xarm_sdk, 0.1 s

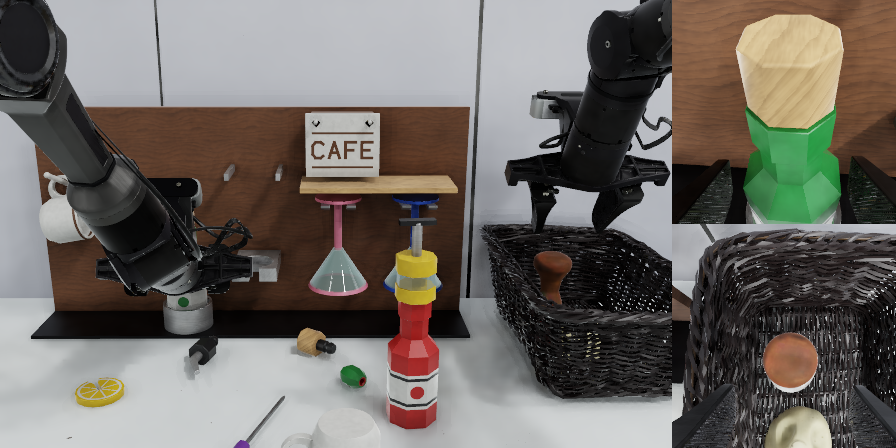R 546 -244 145, 50 1 -87, 1 -100 -1, 63. L 584 193 72, 90 7 -43, 7 -100 -1, 62. Camera -185 29 355, 96 -2 -28, -2 -100 0
right.set_servo_cartesian([546.4, -243.6, 145.4, -179.5, -29.9, 0.1])
right.set_gripper_position(538)
left.set_servo_cartesian([584.3, 193.3, 71.8, -178.0, -64.3, 2.0])
left.set_gripper_position(527)

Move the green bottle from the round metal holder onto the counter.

right.set_servo_cartesian([546.4, -243.8, 145.3, -179.5, -29.9, 0.1])
right.set_gripper_position(545)
left.set_servo_cartesian([584.3, 193.2, 71.8, -178.0, -64.4, 2.0])
left.set_gripper_position(495)
